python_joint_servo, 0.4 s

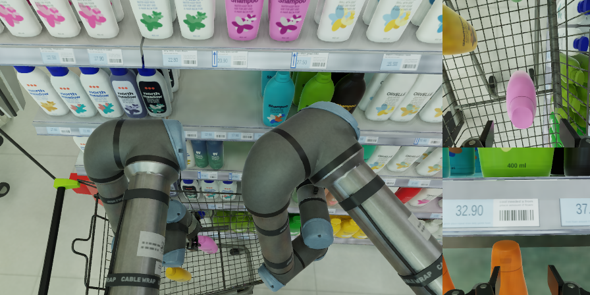R joints -51 -170 -120 94 52 10, 590 -215 -94, 98 -1 -21, -1 -100 0, 53. L joints -88 -180 -111 22 79 -88, 393 135 -466, 2 -19 -98, 100 -1 2, 69. Camera 72 1 749, 52 5 -85, 5 -100 -2
right.servo_j([-0.894, -2.971, -2.087, 1.640, 0.907, 0.169])
right.gripper.move(0.053)
left.servo_j([-1.538, -3.141, -1.937, 0.381, 1.384, -1.535])
left.gripper.move(0.069)

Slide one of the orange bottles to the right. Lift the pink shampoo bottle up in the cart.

right.servo_j([-0.845, -2.980, -2.078, 1.637, 0.858, 0.182])
left.gripper.move(0.070)
